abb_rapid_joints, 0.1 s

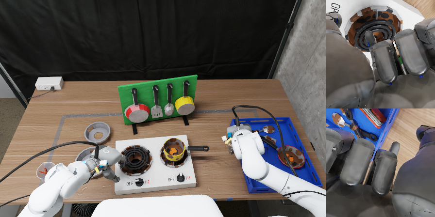R joints -51 -71 -26 -140 -60 -48 68, 454 -317 136, -11 -29 -95, -92 39 -2, 32, tips -63 -142 233, -59 -183 233, -30 -144 134, -9 -147 130, 10 -154 122. L joints 85 53 -6 -144 46 1 -44, 364 157 124, 0 0 -100, 98 -19 0, 42, tips -64 142 225, -63 195 226, -30 153 127, -9 155 123, 10 161 115. Camera -88 3 1013, 66 -3 -75, -4 -100 0
T_ROB_R: MoveAbsJ [-50.7,-70.7,-25.5,-139.9,-59.7,-47.7,67.5], vmax, fine, tool0;
T_ROB_R: g_MoveTo 31.6;
T_ROB_R: Set_thumb [-63.4,-142.1,232.6];
T_ROB_R: Set_index [-59.4,-182.6,233.0];
T_ROB_R: Set_middle [-29.9,-144.4,133.8];
T_ROB_R: Set_ring [-9.0,-146.6,130.4];
T_ROB_R: Set_little [10.0,-153.6,122.4];
T_ROB_L: MoveAbsJ [84.7,53.0,-5.8,-144.2,46.4,0.8,-43.9], vmax, fine, tool0;
T_ROB_L: g_MoveTo 42.2;
T_ROB_L: Set_thumb [-64.4,142.4,225.2];
T_ROB_L: Set_index [-63.1,194.5,225.9];
T_ROB_L: Set_middle [-30.0,153.3,127.4];
T_ROB_L: Set_ring [-9.1,155.0,123.5];
T_ROB_L: Set_little [10.2,160.8,115.3];

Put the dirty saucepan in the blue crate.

T_ROB_R: MoveAbsJ [-54.0,-70.9,-23.2,-147.1,-57.0,-48.2,64.9], vmax, fine, tool0;
T_ROB_R: g_MoveTo 34.1;
T_ROB_R: Set_thumb [-63.3,-142.3,232.6];
T_ROB_R: Set_index [-59.3,-182.4,232.9];
T_ROB_R: Set_middle [-29.8,-144.3,134.0];
T_ROB_L: g_MoveTo 44.9;
T_ROB_L: Set_thumb [-64.1,142.9,225.1];
T_ROB_L: Set_index [-62.8,193.9,225.8];
T_ROB_L: Set_ring [-9.0,155.0,123.6];
